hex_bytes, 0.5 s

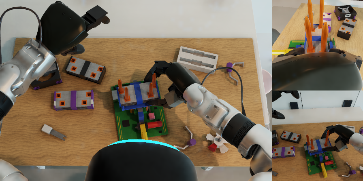R 28 775 320, -85 50 -15, -17 0 99, 47, tips -31 55 137, -32 110 128, -56 40 57. L -94 634 390, 43 82 38, 65 -57 50, 69, tips 9 43 133, 9 124 137, 43 42 57. Camera 859, -1 92 38, 100 1 0

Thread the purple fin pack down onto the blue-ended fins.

8017FE75C7F580D80558C7FC7C98037F6824802800800800800800800800800800359800800800800800800800800800
